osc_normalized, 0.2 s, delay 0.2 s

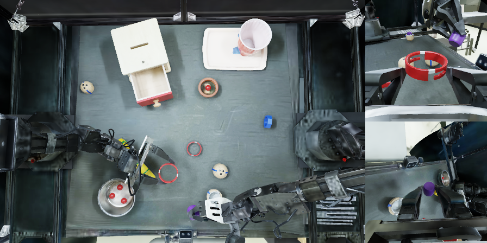R -218 -30 118, -37 71 -59, 25 69 67, 32. L -95 51 103, -42 -90 -14, -91 42 0, 56. Camera 3 -6 849, 8 1 -100, 0 -100 -1

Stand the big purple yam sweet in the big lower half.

[0.028, -0.064, -0.010, -0.032, 0.200, -0.087, 1.00, 0.000, 0.000, 0.000, 0.000, 0.000, 0.000, 0.47]
